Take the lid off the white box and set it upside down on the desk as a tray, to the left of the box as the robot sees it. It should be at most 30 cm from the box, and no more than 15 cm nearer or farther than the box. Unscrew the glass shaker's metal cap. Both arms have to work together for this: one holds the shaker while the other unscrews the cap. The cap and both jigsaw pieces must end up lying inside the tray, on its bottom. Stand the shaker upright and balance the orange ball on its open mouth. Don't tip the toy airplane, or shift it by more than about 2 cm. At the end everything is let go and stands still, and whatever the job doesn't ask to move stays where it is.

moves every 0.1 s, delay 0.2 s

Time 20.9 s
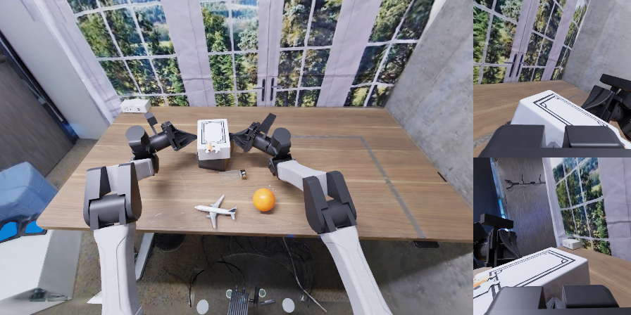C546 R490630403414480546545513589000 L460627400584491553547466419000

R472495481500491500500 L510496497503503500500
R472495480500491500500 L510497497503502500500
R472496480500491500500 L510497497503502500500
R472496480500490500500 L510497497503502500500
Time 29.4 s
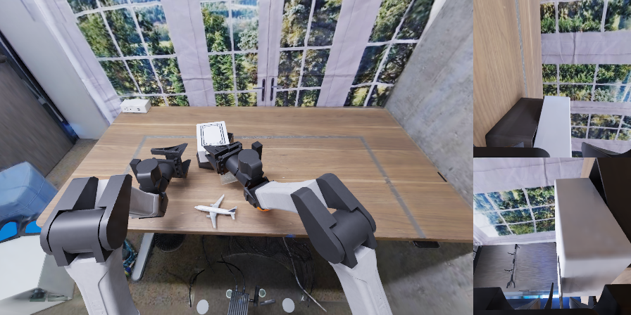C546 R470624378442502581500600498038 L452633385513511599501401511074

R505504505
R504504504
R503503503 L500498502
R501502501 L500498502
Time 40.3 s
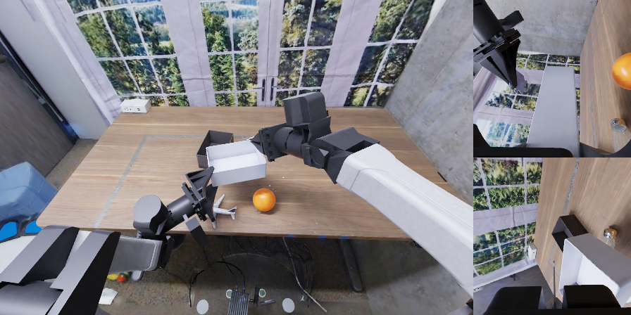C546 R506592354472556578520583447000 L483616343583491556512599498058

R500531492481517495500 L503505493501503501490
R501515499489514497500 L502504494
R501506504496510499500 L501501497
R501505505498508499500
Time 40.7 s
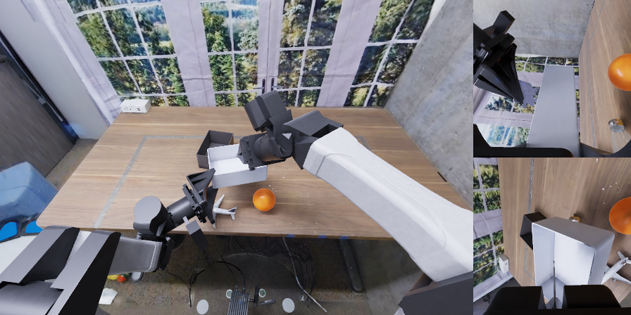C546 R499601348484576563517565426000 L484617342584492554510599499058

R499507506499506499500
R498506506499504499500 L499503501
R497505506500504499500 L499505502
R496505506500503499500 L499505502
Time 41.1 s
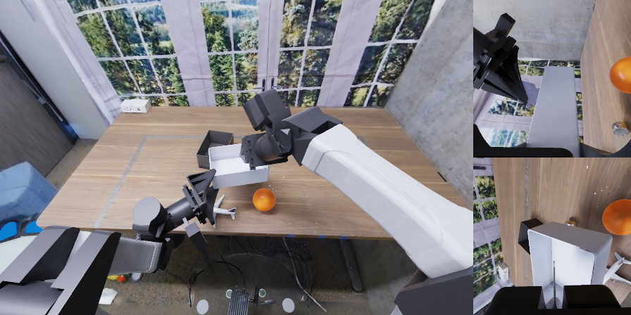C546 R501601348488577562514564424000 L484615341585490552510599501058

R496504506 L499505501
R496503505 L499502501
R499500503 L500502501
R500498501
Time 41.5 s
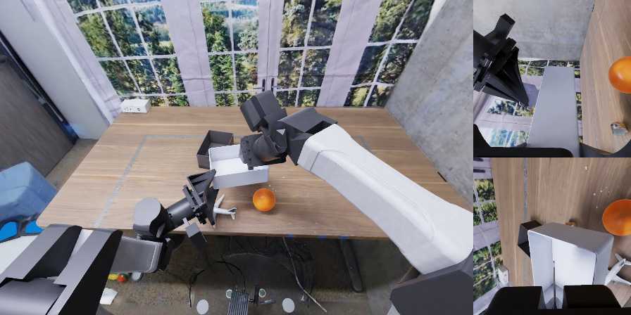C546 R500603349490578562512563423000 L484616341585491552510599501058

R500498500
hold
hold
hold
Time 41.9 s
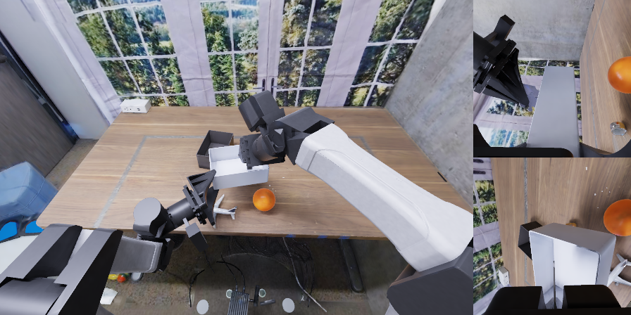C546 R500603350490577563512563423000 L484616341585491552510599501058

R500505498496499499500
R502512496492499498500
R502522498486499495500
R502532499481498494500
R498534505480498495500
R499532508481499496500
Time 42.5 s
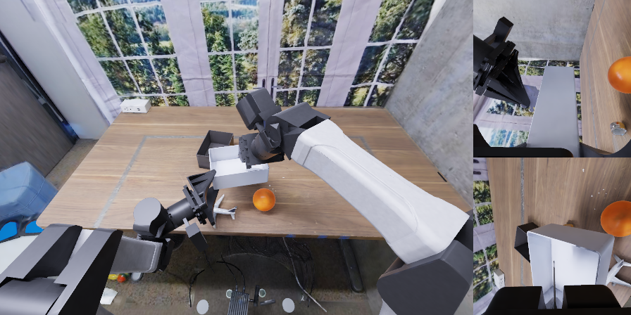C546 R500604351493581559514559420000 L484616341585491552510599501058

R502525509485500498500
R504520508488500499500
R505515502491500500500
R504512501493499501500
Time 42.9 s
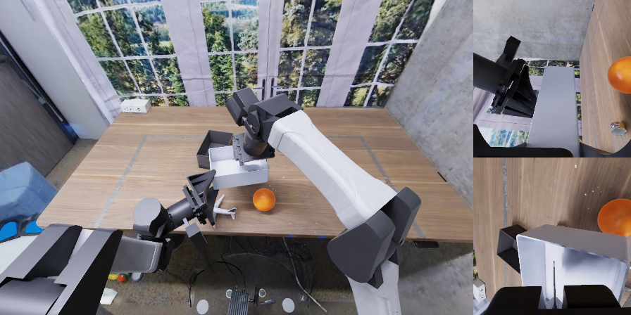C546 R497612356496588548516547413000 L484616341585491552510599500058

R504510498494499501500
R503507500496499501500
R503505501497499501519
R503505501497499501519
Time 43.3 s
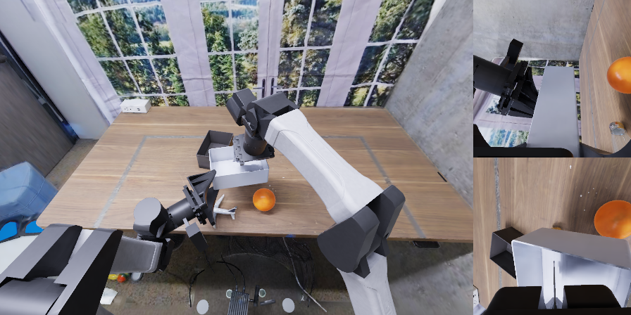C546 R497614356497590544516544411000 L484617341585491552510599500058

R502505501497499501515
R503506501497499501500
R502506500
R502504500
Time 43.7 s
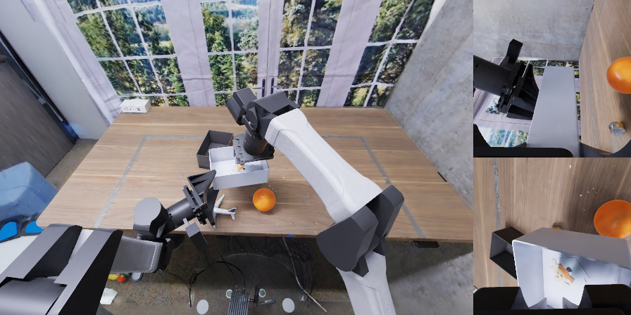C546 R498614356497590543516543411019 L484617341585491552510599500058

R500504499
R499503498
R499502499
hold
